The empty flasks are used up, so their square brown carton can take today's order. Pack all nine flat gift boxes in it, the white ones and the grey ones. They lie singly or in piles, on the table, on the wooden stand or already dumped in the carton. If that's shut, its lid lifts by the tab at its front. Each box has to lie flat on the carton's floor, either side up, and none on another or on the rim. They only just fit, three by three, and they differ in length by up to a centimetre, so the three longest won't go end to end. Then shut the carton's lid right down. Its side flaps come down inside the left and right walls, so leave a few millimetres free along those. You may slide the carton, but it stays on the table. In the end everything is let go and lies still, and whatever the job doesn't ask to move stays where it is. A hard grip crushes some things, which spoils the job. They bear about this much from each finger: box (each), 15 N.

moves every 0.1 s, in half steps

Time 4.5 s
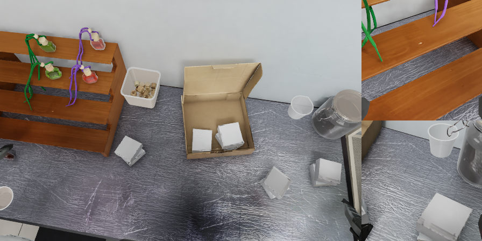C566 R606660270479557579597499526082e559642171 L382660308548559565580501440083e398628203

Re510482479
Re522464458
R498506496e528452450
R496506496e528448452
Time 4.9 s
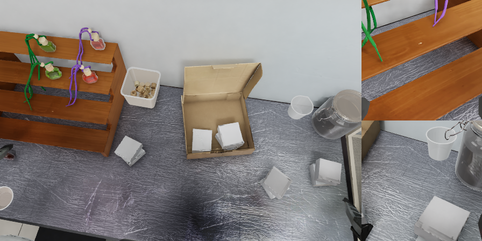C566 R607659271480556580597499525082e562636165 L382660308548559565580501440083e398628203

R496506496e530446456
R496506496e531444460
R498506498e537434459
R498504498e539426459
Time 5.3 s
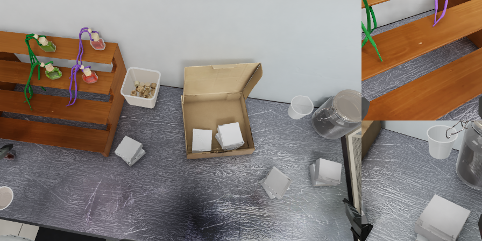C566 R607660270480557580597498526082e567627158 L382660308548559565580501440083e398628203

R498504498e541420461
R498504500e545416466
R498504500e538426475
hold
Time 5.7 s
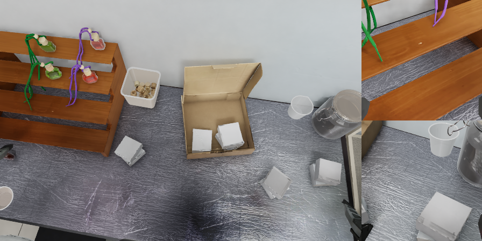C566 R606660270479558579596499526082e573617154 L382660308548559565580501440083e398628203

hold
R500498504
hold
hold
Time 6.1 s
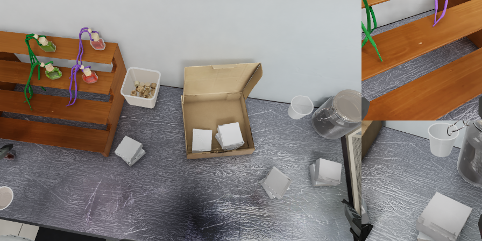C566 R606660270480558579597499526082e574615153 L382660308548559565580501440083e398628203

hold
hold
hold
hold
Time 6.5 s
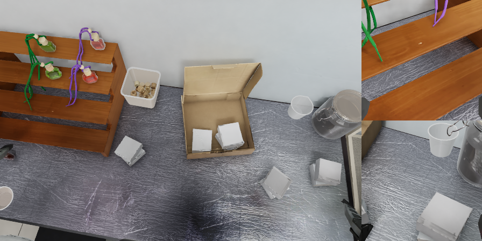C566 R606660270480557579597499525082e575614153 L382660308548559565580501440083e399628202

hold
R483502513496500500500 L524504498496500504500
R464506525490502497500 L548508498491498507500
R430512544482502495500 L589516493483498513500e510480455
R407514561478502494500 L615522489477498516500e508474454
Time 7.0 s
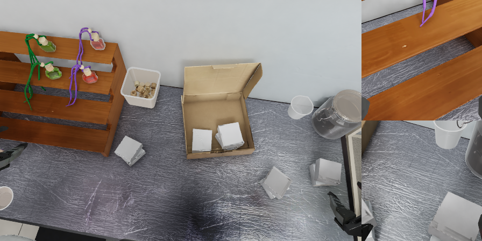C566 R598663276484566573598499522082e578615155 L394662308542568561582501442083e400627198

R392510571476502496500 L634528481473502516500
R390510571476502496500 L636524485475500516500
R388508575478500494500 L635522489474500518500
R388508575478500496500e641478640 L637520489476502518500
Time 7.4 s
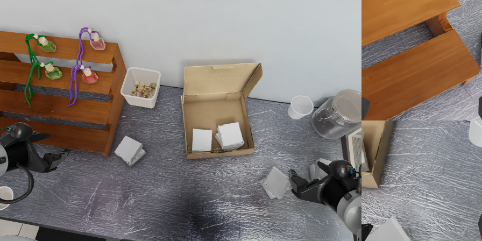C566 R578666290488577562598501518082e590622170 L420668305531583546583500444083e399624196

R386516571472500494500e643468686 L641520491476502518500
R422518544475500492500e608464649 L586504499489504509500
R418526545467502487500e575500689 L598528480473500516500e373322634
R407528559465504487500e528538721 L625540470464498519500e394336698
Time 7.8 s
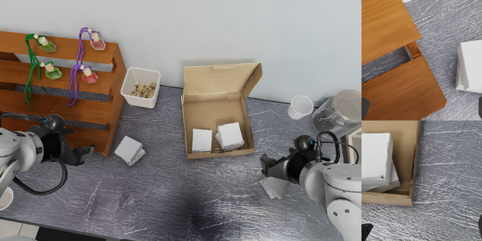C566 R562668299489585552599504515082e605621195 L435666308528585544583501444083e387610207

R390524575463502487500e484562746 L645546464458498523500e422324769
R383518581465500485500e460550746 L628546456458498525500e456328771
R381510583467496485500e458506745 L596548450460496529500e488326764
R408502567477494486500e468472692 L552544450465496529500e508362701
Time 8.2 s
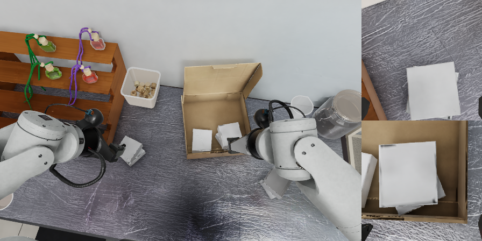C566 R544673310492594534599504512082e601628228 L455670307526591532583496445083e378592234

R446498552487496489500e479458631 L516534457476498526500e515410630
R482496529497498494500 L497514482493504515500e512460553
R497498512
R500498504
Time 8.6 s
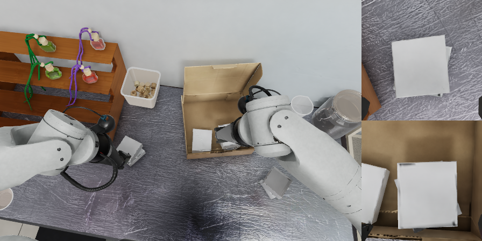C566 R539673314496595530599500514082e599623242 L455673303517595526583500445083e380583247

R500498504
hold
hold
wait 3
R502516506510500501500
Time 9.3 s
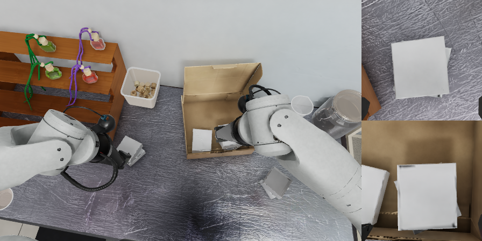C566 R539673316496594532599500513082e599624241 L455673303517595526583500445083e380582248

R501532512520500504500
R499554508526498506500
R503564510532496507500e523502440
R502558502522498506500e524488458
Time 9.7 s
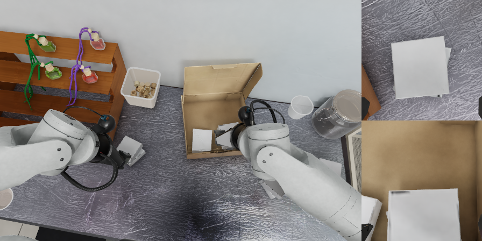C566 R539681320492586550599501514082e601627232 L455673303517595526583500445083e380582248

R504542496514498501500
R500520498506498500500
R503512492
hold
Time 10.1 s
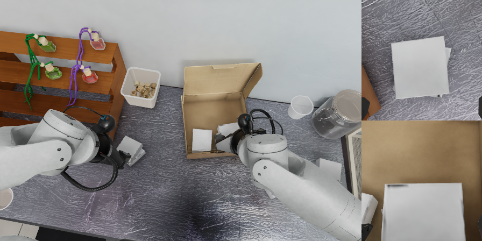C566 R540686320491583555599500516082e603626229 L455673303517595526583500445083e380582248

hold
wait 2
R500512500
R500524500
R498530498
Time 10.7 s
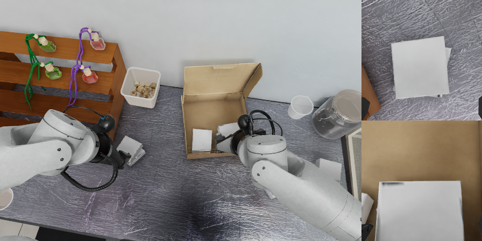C566 R540689320491583555599500516082e603626228 L455673303517595526583500445083e380582248

R496528498
R496516498500500500495
R496506496500500500495
R496502498500500502491
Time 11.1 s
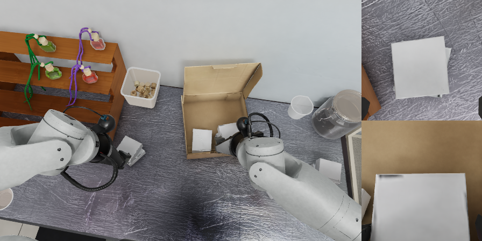C566 R540691320491583555599500516077e602627228 L455673303517595526583500445083e380582248

R498502498500500502491
R498500500500500500491
R500500500500502500491
R498500500500500500491
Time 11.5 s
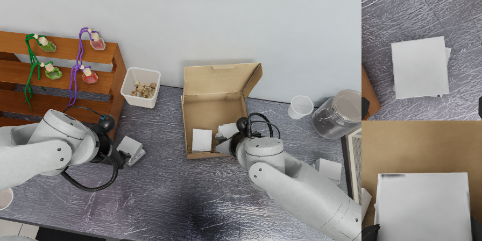C566 R540691320491583555599500515063e602627228 L455673303517595526583500445083e380582248

R498500500500500500491
R498500500500500500491
R498500500500500500495
R500500500500500500495
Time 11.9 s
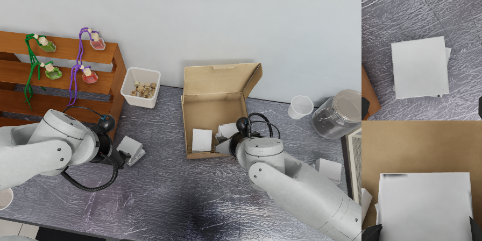C566 R540691320491583555599500515062e602627228 L455673303517595526583500445083e380582248

R500482504500500500495
R499464508500500500506
R500444530504502500500
R502440548504506500500
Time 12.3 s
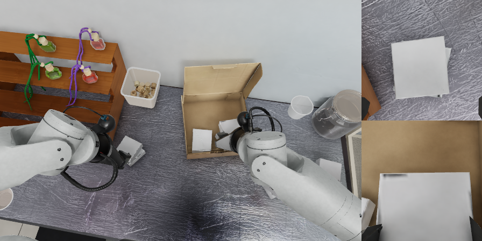C566 R540685322492584554599500514062e601627231 L455673303517595526583500445083e380582248

R503456566502508500500
R508474577502510500500
R507486561502508500500
R507488543502506500500
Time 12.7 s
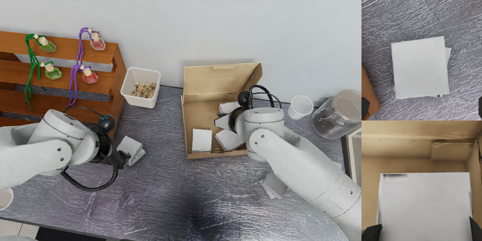C566 R540681333494583555600501510062e597628238 L455673303517595526583500445083e380582248

R504494520
R503494510e503490510
R504496504e505490508
R506496504
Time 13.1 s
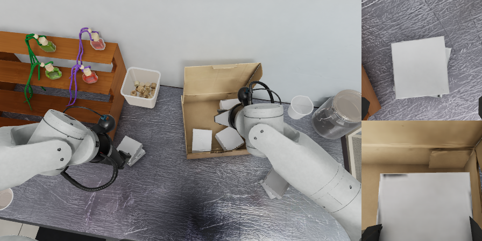C566 R540680336495583555600501508062e596627241 L455673303517595526583500445083e380583248

R504498502
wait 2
R506510525501502490500 L505516508508496495500
R512522545502502480500 L511532515515494489500
R510536555502500476500 L513556509519492486500
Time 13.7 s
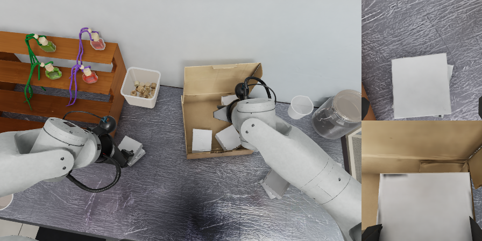C566 R542683342503582557599491507062e593628245 L458676307522590536585500447083e380583249

R514544555502500476500 L513566517525490484500
R505548535499500486500 L506562502517494489500
R501546518e486494521 L500550494508498495500
R501542510e495492516 L498528494
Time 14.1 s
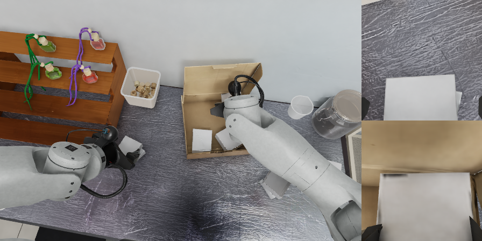C566 R543691348510582557598484507062e588629250 L460684310528582549587500451083e383581256

R501536510 L497514492
R499526508 L498504498
R499520508
R500510506500500500514
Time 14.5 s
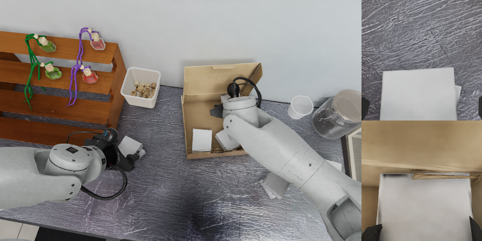C566 R544697350510582557598483507064e586629252 L460686309528583549587500451083e383581257

R498502502500500500506 Le503494508
Le503494508
hold
hold
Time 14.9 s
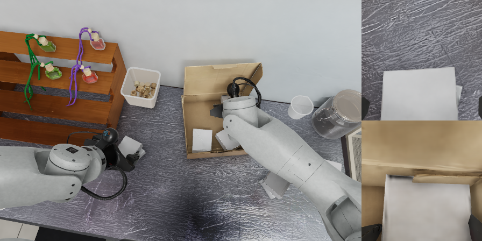C566 R544697350510582557598483507068e586629252 L459686309528583549587500451083e384580258

hold
hold
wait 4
R499480486 L500510500
R498460474 L500522500
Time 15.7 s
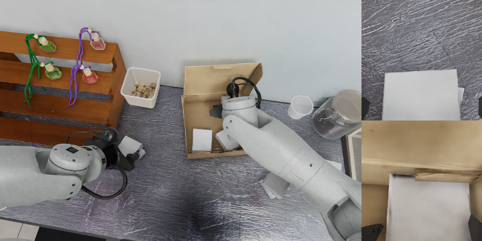C566 R543694349510582557598483507068e588628251 L459687310528582549588500452083e384580259

R508446450498494500500 L500530494
R516442429496488502500 L501530492
R536454409492478503500 L500518494498500502495e519490534
R549468398488468505500 L498508494498500502495e516486525
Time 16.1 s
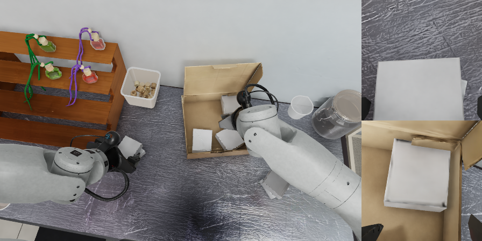C566 R548685333501585553597486520068e600621240 L459691309527583549588499452080e388579265

R561476389484464505507 L500500500500502502491
R561474387484464503507e578398404 L500500500502500500491
R564472385486464501505e562394403 L502500500500500500491
R566474385484464501500 L500502496500502500491
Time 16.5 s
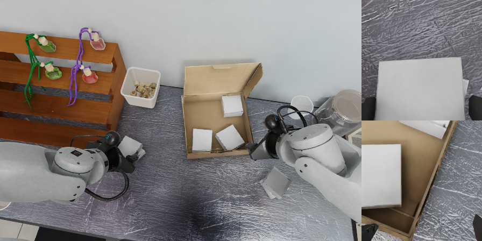C566 R559680310485590542588493547075e615602221 L459691309527583549587500451067e389578266

R564476383482464499500 L502500498500502500491e509490513
R566474383482464497500 L500500500500500500491e511488515
R559476392484468497500 L502498502500500500491
R554480406486472497500 L500500500500500500491
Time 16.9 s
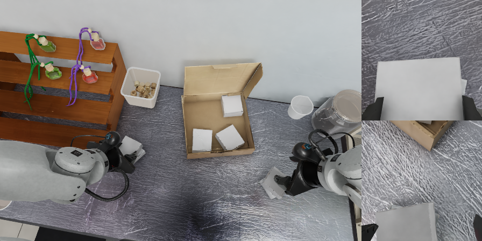C566 R571675287478594526573498569075e618586203 L460691309527583549587500451055e390577268

R538486433490480497500 L498500500500500500491
R528490456494488498500 L498500500500500500491
R512496479498494500500 L500500500500500500492e509490511
R507500493 L500500500500500500493e509492511
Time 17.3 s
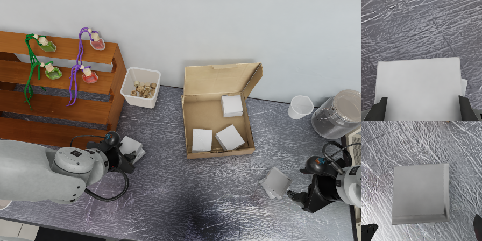C566 R575673280477595521567500574075e616580196 L460691309527583549587500451051e390577268

R502500496 L500500500500500500495
R504500496 L500500500500500500495
L500476500500500500506
L502452500
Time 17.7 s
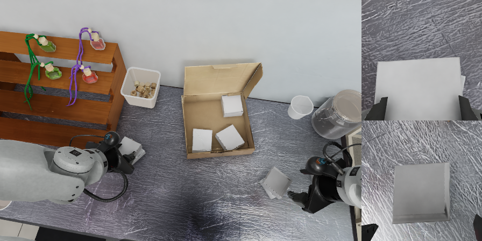C566 R575673279477595521567500574075e616580196 L459689308527584548587500451051e390575269

L531444519502490498500
L556452533504482498500
L593474536502480498500
L613494535498476500500
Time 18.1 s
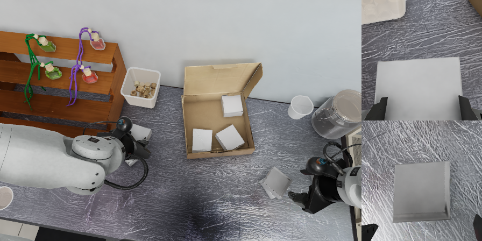C566 R575673279477595521567500574075e616580196 L471680317519582553594500466051e399574277

L631504537498474500500
L637504539498472500500e662518606
L639504541498472498500e668514580
L639496547502472500500
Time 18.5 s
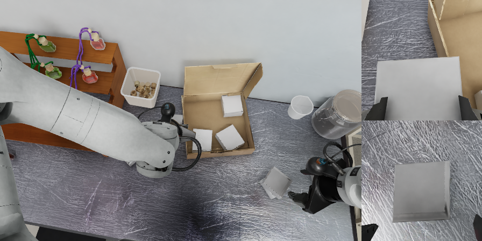C566 R575673279477595521567500574075e616580196 L496680327506583555599500489051e428578296

L627498542500472500500
L619500536500474498500
L584502525500482500500e608498505
L559502513500488500500e584484499
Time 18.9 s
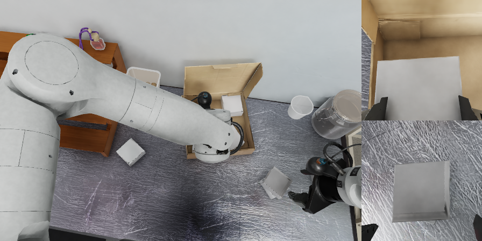C566 R575673279477595521567500574075e616580196 L515680333497584555600500506051e451582300

L527494514504496500500
L511496507
hold
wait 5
L491508517499500508500
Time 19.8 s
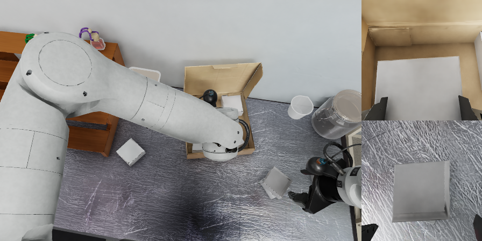C566 R575673279477595521567500574075e616580196 L517680335496583556600501506051e456580300

L481516535499500514500
L474524548498498520500
L470530554498498522500e547498494
L476538542499500516500e547502492
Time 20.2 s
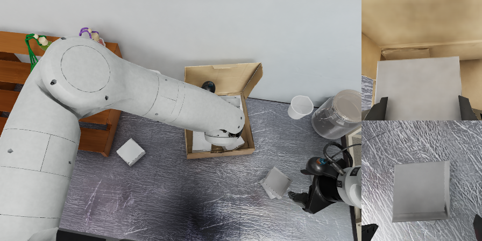C566 R575673279477595521567500574075e616580196 L512685344485582555599513507051e461581299

L485534535501502512500
L493540517500500506500
L498544504
L498538500
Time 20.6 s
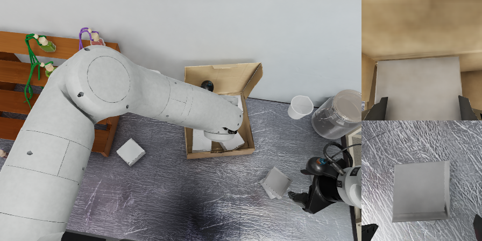C566 R575673279477595521567500574075e616580196 L511692348483582555598517506051e467584298

L498530504
L498524506
L498518506
L498512502500500502514
